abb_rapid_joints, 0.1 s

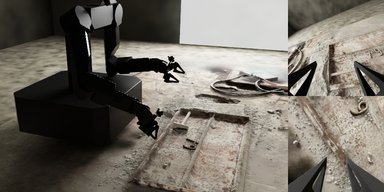R joints -31 35 65 -69 -36 18 39, 408 -187 90, 22 28 -93, 84 -55 4, 50. L joints -4 -11 -5 105 -6 -2 -33, 442 233 296, 93 2 -37, -10 -95 -30, 99. Camera 911 -1661 879, -33 88 -34, 94 35 0
T_ROB_R: MoveAbsJ [-30.5,34.6,65.5,-69.2,-36.1,18.2,38.8], vmax, fine, tool0;
T_ROB_R: g_MoveTo 50.1;
T_ROB_L: MoveAbsJ [-3.9,-11.3,-4.8,105.3,-6.2,-1.8,-32.7], vmax, fine, tool0;
T_ROB_L: g_MoveTo 98.8;

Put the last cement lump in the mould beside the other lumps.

T_ROB_R: MoveAbsJ [-32.0,34.5,68.6,-72.4,-32.8,22.4,39.5], vmax, fine, tool0;
T_ROB_R: g_MoveTo 51.6;
T_ROB_L: MoveAbsJ [-3.6,-11.1,-5.0,105.3,-6.4,-1.7,-33.0], vmax, fine, tool0;
